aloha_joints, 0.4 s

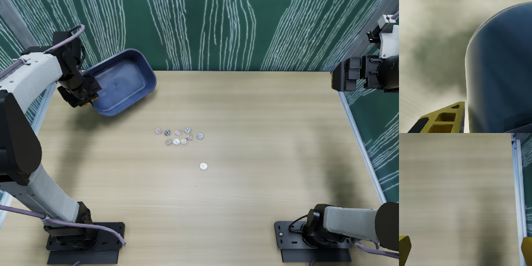R joints -14 76 99 -82 -6 -10, 277 -359 324, 52 -1 -86, -2 -100 0, 94. L joints 4 102 80 -51 -5 -31, 392 351 115, 28 11 -95, 58 -81 8, 5. Camera -84 6 723, 50 -1 -87, -1 -100 1
[0.064, 1.778, 1.390, -0.890, -0.082, -0.550, 0.05, -0.236, 1.328, 1.724, -1.438, -0.100, -0.182, 1.00]

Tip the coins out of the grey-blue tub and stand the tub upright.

[0.336, 2.243, 1.831, -1.414, 0.397, -0.373, 0.00, -0.236, 1.328, 1.724, -1.438, -0.100, -0.182, 1.00]
